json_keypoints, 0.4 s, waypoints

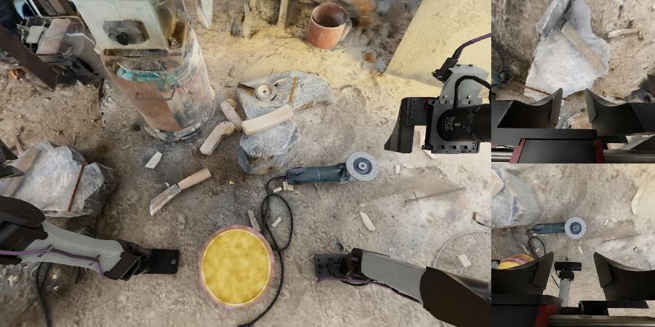R 272 -351 293, 46 2 -89, 2 -100 -1, 87. L 242 651 169, -5 39 -92, 84 51 17, 49. Camera 66 -3 704, 35 2 -94, 3 -100 -1
{"right": {"points": [216.5, -353.0, 399.8, 271.1, -297.5, 294.0, 273.1, -404.5, 293.0]}, "left": {"points": [248.2, 604.0, 278.8, 271.0, 669.1, 174.7, 212.8, 633.6, 162.8]}}

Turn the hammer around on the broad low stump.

{"right": {"points": [216.4, -353.0, 399.9, 271.1, -297.5, 294.1, 273.0, -404.5, 293.1]}, "left": {"points": [259.0, 646.4, 275.1, 254.9, 720.6, 174.6, 215.1, 665.1, 159.6]}}
